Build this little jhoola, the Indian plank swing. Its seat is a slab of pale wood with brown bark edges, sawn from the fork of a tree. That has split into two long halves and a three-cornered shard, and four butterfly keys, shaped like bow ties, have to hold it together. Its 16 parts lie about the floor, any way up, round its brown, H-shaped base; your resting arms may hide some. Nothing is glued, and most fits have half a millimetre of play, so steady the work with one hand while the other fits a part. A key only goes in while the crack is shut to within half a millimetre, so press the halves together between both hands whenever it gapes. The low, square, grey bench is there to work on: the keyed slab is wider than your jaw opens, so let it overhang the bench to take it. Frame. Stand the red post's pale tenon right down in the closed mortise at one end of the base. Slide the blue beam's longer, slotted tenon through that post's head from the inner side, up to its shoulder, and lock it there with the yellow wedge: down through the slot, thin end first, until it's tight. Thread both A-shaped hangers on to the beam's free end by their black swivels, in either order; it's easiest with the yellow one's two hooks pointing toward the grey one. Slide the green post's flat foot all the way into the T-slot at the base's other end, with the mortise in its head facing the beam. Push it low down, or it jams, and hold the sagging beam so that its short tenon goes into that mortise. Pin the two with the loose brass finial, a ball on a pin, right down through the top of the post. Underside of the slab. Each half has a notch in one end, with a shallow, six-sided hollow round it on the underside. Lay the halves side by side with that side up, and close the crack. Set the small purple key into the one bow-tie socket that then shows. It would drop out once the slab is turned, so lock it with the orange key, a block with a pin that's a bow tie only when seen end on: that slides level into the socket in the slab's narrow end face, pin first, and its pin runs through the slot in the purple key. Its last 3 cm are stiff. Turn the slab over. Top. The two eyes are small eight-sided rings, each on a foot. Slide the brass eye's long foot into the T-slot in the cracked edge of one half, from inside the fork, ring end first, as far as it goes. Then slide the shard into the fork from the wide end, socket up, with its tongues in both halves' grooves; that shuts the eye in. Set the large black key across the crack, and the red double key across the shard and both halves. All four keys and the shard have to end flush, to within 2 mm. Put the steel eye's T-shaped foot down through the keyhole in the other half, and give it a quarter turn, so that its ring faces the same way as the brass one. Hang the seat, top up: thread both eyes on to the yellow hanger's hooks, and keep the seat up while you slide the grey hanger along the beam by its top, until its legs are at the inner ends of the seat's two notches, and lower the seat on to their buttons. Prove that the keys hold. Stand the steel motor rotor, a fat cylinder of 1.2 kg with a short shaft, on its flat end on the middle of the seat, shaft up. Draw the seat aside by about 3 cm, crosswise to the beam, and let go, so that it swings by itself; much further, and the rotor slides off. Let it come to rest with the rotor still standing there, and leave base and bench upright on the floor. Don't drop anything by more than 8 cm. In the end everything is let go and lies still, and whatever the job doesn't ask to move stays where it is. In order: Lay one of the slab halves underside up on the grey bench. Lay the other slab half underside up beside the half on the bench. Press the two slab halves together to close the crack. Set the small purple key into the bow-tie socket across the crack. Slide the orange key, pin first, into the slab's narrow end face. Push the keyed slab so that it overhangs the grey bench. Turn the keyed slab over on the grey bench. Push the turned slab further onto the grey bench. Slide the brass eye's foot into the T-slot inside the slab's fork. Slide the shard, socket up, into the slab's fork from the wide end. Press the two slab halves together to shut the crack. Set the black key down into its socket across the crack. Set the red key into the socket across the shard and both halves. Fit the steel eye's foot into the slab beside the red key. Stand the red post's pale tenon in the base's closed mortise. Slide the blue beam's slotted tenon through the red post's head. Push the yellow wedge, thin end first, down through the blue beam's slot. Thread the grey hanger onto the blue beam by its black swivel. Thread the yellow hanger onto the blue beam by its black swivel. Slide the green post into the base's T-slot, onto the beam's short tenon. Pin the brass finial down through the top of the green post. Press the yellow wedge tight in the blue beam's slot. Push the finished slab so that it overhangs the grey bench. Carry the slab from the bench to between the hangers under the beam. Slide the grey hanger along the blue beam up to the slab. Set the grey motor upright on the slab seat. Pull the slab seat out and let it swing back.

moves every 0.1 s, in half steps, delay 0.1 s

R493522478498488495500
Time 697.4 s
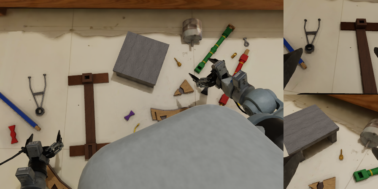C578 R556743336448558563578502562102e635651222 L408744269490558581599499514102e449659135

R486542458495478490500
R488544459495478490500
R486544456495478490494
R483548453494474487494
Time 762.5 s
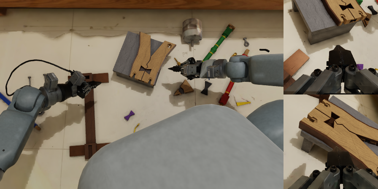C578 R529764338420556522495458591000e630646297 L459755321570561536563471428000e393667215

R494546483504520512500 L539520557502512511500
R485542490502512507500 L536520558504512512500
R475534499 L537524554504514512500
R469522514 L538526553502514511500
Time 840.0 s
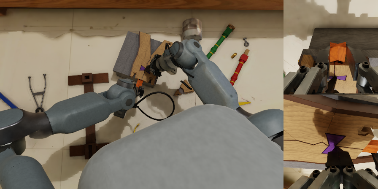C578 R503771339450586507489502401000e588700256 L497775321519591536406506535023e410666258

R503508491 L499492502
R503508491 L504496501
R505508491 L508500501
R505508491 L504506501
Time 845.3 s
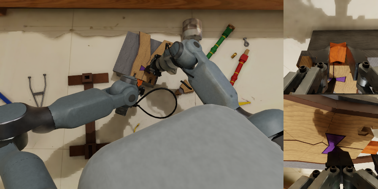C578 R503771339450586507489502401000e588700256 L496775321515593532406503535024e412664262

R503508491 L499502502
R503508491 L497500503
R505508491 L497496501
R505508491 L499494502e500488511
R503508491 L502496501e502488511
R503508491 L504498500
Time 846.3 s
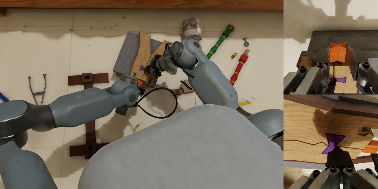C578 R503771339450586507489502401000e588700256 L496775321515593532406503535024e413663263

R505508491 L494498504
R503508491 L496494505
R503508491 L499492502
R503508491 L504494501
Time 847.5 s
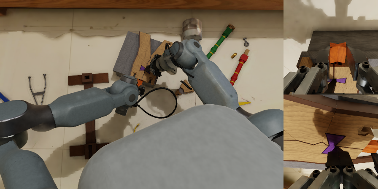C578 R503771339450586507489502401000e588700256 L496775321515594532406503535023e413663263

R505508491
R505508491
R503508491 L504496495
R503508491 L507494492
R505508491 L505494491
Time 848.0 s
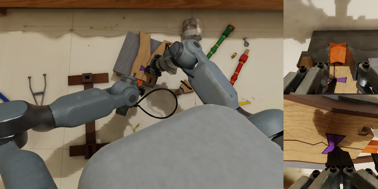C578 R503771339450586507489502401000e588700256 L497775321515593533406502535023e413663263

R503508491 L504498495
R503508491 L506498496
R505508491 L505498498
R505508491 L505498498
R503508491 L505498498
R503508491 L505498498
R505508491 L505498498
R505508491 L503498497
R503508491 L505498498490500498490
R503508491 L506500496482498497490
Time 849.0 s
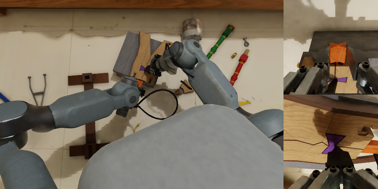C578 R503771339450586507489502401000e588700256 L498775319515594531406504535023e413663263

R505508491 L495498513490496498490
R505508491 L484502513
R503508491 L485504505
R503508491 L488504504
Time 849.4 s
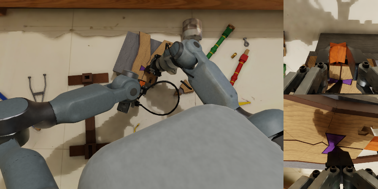C578 R503771339450586507489502401000e588700256 L499774319517595525406508534023e414663265

R505508491 L488504504
R505508491 L488504504
R503508491 L490502503
R503508491 L495502502
R505508491
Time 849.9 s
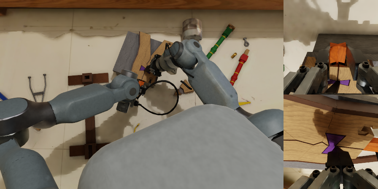C578 R503771339450586507489502401000e588700256 L498774320516595525406507533023e414662264

R505508491
R503508491
R503508491 L499500504502502501490
R505508491 L500500506504504501490
R505508491 L502500507
R503508491 L503500503
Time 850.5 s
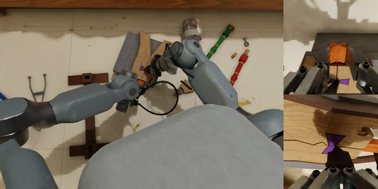C578 R503771339450586507489502401000e588700256 L498774320516595526406506534023e414662265

R503508491 L503498503
R505508491 L504498501e503486514
R505508491 L504498501e503484514
R503508491 L504498501
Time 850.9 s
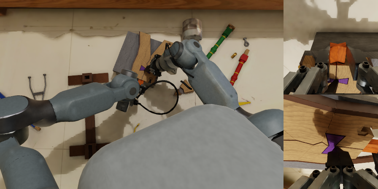C578 R503771339450586507489502401000e588700256 L498774321516595526406506534023e414661266

R503508491 L503498503
R505508491 L503498503
R505508491 L503496503
R503508491 L503496503
R503508491 L506496502
R505508491 L507496503
R505508491 L507498505e505492510
R503508491 L505500504e505492510
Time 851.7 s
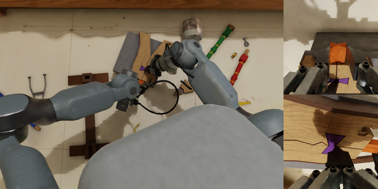C578 R503771339450586507489502401000e588700256 L498774321515595526406506535024e414660267

R503508491 L506500507
R505508491 L500500500
R505508491
R503508491
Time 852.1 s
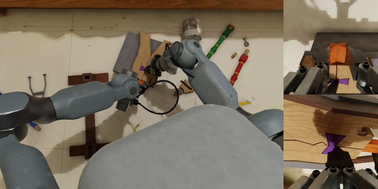C578 R503771339450586507489502401000e588700256 L498775321516595526406506535024e415659268

R503508491
R505508491
R505508491
R503508491
R503508491 L502500501499502502490
R505508491 L503500499
R505508491
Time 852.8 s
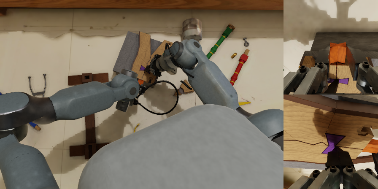C578 R503771339450586507489502401000e588700256 L498774321516595526407506535023e414659268

R503508491 L502500501
R503508491 L504500501
R505508491 L503500503
R505508491 L505500504
R503508491 L504500506
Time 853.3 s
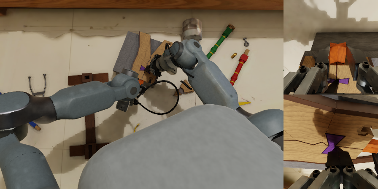C578 R503771339450586507489502401000e588700256 L498774321515596525407505536023e415659268

R503508491 L505500508
R505508491 L505500508e508494512
R505508491 L505498508e507492511
R503508491 L505498508
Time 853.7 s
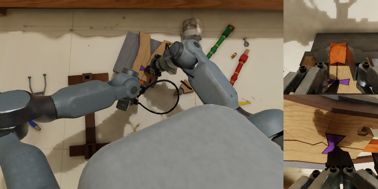C578 R503771339450586507489502401000e588700256 L498775321515596525407505536023e415658269

R503508491 L505498508
R505508491 L505498508
R505508491 L505498508
R503508491 L505498508
R503508491 L505498508
R503508491 L505498508
R505508491 L502498505502500501490
R505508491 L501498503
R503508491 L502498501501502503490
R503508491 L501498496
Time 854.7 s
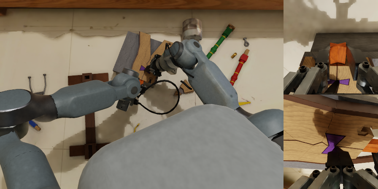C578 R503771339450586507489502401000e588700256 L498775321514596525407505536023e416658270

R505508491
R505508491
R503508491
R503508491
R503508491
R505508491
R505508491
R503508491
R503508491
R505508491 L505498498
R505508491 L504498500
R503508491 L506500502
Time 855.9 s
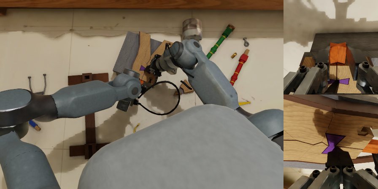C578 R503771339450586507489502401000e588700256 L497775321513596525407503536023e416658270

R503508491 L505500504
R505508491 L504500506
R503508491 L499500508
R503508491 L499500508
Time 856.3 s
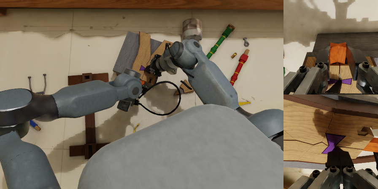C578 R503771339450586507489502401000e588700256 L499774320514596525407504537023e416658270

R503508491 L499500508
R505508491 L499500508
R505508491 L499500508
R503508491 L499500508
R503508491 L499500508
R503508491 L499500508
R503508491 L499500508
R505508491 L499500508
R505508491 L497500507
R503508491 L497500509
R503508491 L497500509
R503508491 L495500509
R503508491 L495500509
R505508491 L494500511
R505508491 L494500511
R503508491 L494500511
R503508491 L494500511
R503508491 L494500511
R505508491 L494500511
R505508491 L494500511
R503508491 L494500511
R503508491 L494500511
R503508491 L494500511
R505508491 L494500511
R505508491 L493500508
R503508491 L492500505
R503508491 L490500503
R503508491 L489500500
R503508491 L491500501
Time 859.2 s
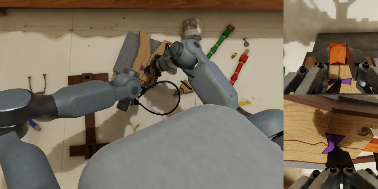C578 R503771339450586507489502401000e588700256 L498774321515596525407505537023e416658270

R505508491 L491502501
R505508491 L491502501
R503508491 L493502502
R503508491 L493502502
R505508491 L495502502
R503508491 L495500502
R503508491 L495500502
R503508491
R505508491
R505508491 L497502503
R503508491 L499502504
R503508491 L498502506
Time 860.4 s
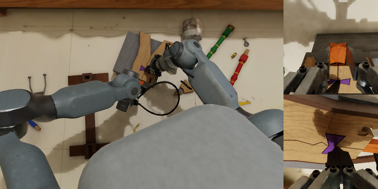C578 R503771339450586507489502401000e588700256 L497774321514596525407504537023e415658270

R505508491 L505500504
R505508491 L510498502
R505508491 L511498504
R503508491 L511498504
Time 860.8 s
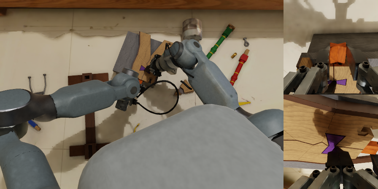C578 R503771339450586507489502401000e588700256 L496775321513596525407503536023e415657270

R503508491 L512496507
R505508491 L512496507
R505508491 L514496509
R505508491 L514496509
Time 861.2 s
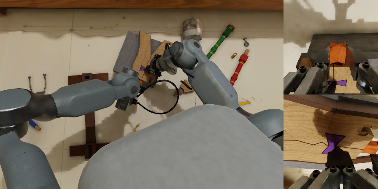C578 R503771339450586507489502401000e588700256 L496775321513596525407503536024e416657270

R503508491 L514494507
R503508491 L512494507
R503508491 L512494507
R503508491 L512494507
R503508491 L512494507
R503508491 L512494507
R503508491 L512494507
R503508491 L513494505
R503508491 L513494500
R503508491 L511494498
R503508491 L510496495
R503508491 L510496491
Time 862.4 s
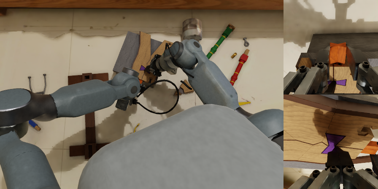C578 R503771339450586507489502401000e588700256 L496775322513596525407503536024e416657270

R503508491 L511498489
R503508491 L511498489
R503508491 L512500492
R503508491 L512500492
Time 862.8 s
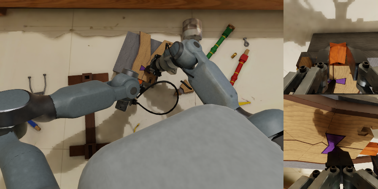C578 R503771339450586507489502401000e588700256 L496774321513596526407503536024e415657269

R503508491 L512500492
R503508491 L512500492
R503508491 L509500493
R503508491 L508500495
R503508491 L506500496
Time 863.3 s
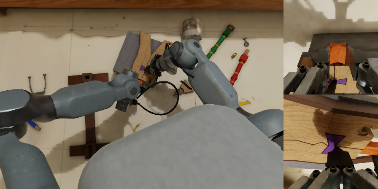C578 R503771339450586507489502401000e588700256 L496774321513596526407503536024e415657269

R503508491 L506500496
R503508491 L505500498
R503508491
R503508491
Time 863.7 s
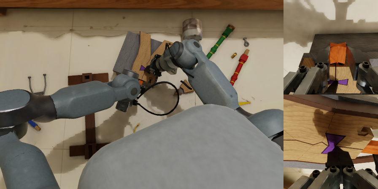C578 R503771339450586507489502401000e588700256 L497775320513596525407503536024e415658269

R503508491
R503508491
R503508491
R503508491 L504500500498500499490
R503508491 L504500500496500499490
R503508491 L503500503
R503508491 L490504505
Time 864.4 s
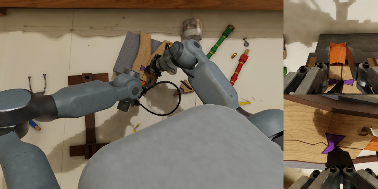C578 R503771339450586507489502401000e588700256 L499774320515596524407505537024e416658270

R503508491 L490502503
R503508491 L493502502
R503508491 L493502502
R503508491 L495502502
R503508491 L496502500
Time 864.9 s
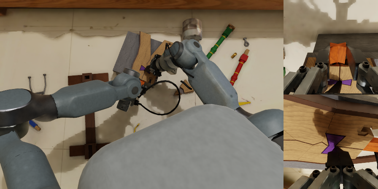C578 R503771339450586507489502401000e588700256 L498774320515596524407505537024e416658270

R503508491
R503508491
R503508491
R503508491
R503508491 L498500499
R503508491 L497500501
R503508491
R503508491 L499498502
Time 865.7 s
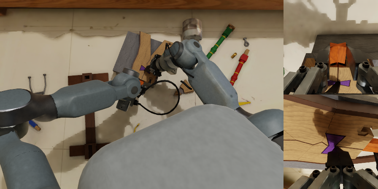C578 R503771339450586507489502401000e588700256 L498775320514596524407505537024e416658270

R503508491
R503508491
R503508491
R503508491
R503508491
R503508491
R503508491
R503508491
R503508491 L501500503
R503508491 L502500505
R503508491 L502500507
R503508491 L504500506
R503508491 L504500506
R503508491 L504498506
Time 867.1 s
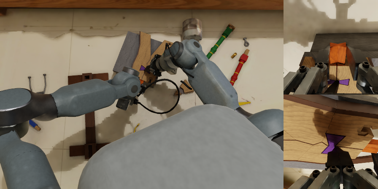C578 R503771339450586507489502401000e588700256 L498775321514596524407505536024e416657270

R503508491 L504498508
R503508491 L505498508
R503508491 L505498508
R503508491 L505498508
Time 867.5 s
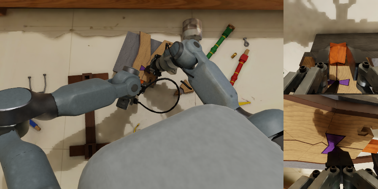C578 R503771339450586507489502401000e588700256 L498775321514596523407505537024e416657270

R503508491 L505498508
R503508491 L505500508
R503508491 L505498508
R503508491 L505498508
R503508491 L505498508
R503508491 L505498508
R503508491 L502498501
R503508491 L500498494
R504492495 L500500494
R504478500 L501500496
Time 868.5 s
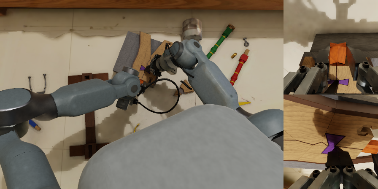C578 R503771339450587507488501401000e588700257 L497774321514596524407505536023e416657270

R513458511500494494500
R516442525502486488500
R514442544507478481500
R509450550508474478500
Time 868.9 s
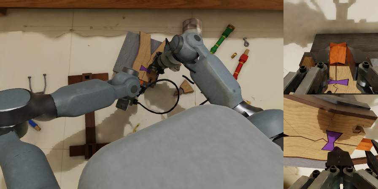C578 R507765339457590502495500400000e591698264 L497774321514596524407505536023e416657270

R508462559507472475500
R513472569507474475500
R515488574507474475500
R518500573505472474500e486454606
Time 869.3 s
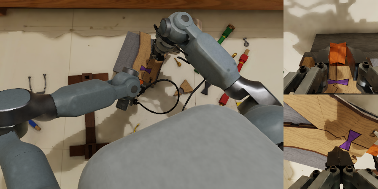C578 R510760350473596499514503401000e590693284 L497774321514596524407505536024e416657270

R517516564505472474500e481454596
R518526560506474472500 Le502492507
R510538542505478476500 Le502492507
R502536529502482484500
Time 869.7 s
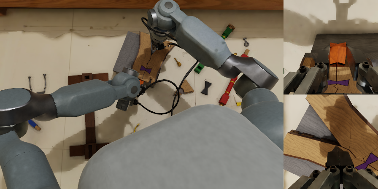C578 R514764361492600499533502406000e586686300 L498775321514596524407505536024e416657270

R502532522502486488500e484476537
R502518518503494493500e498474533
R503514514
R501514509
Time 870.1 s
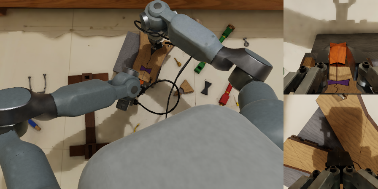C578 R514771364500600500540500408000e582683306 L498775320514596524407505537024e416657271

R497516503
R493512502e503488514
R494512500499498502500e504484517
R500506504
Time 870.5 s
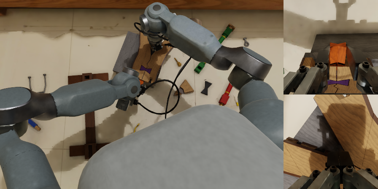C578 R514775364500600499540500409000e581682307 L497774321514596524407505537024e416656271

R496502499
R492500493
R493498495
R494498498e504490508
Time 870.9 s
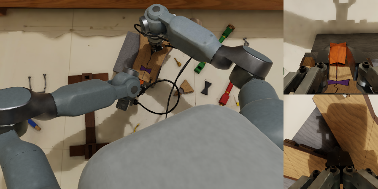C578 R514776364500600500541500409000e582681307 L498774321514596524407505537024e416656271

R496496500e503490510
R499496504
R497496503
R497496503
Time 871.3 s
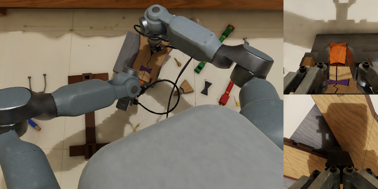C578 R514776363500600500541500409000e582681308 L498774321514596524407505537024e416656271

R497496503
R497496503
R499496502
hold
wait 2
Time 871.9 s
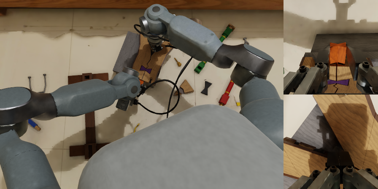C578 R514775364500600500541500409000e583680308 L498774321514596524407505537024e416656271

hold
L503500499
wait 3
L502502501
L503502503
R498500499e504486512 L503500503
R497500497e505484515 L503500503
R503500499 L502498505
R498500495 L502498507
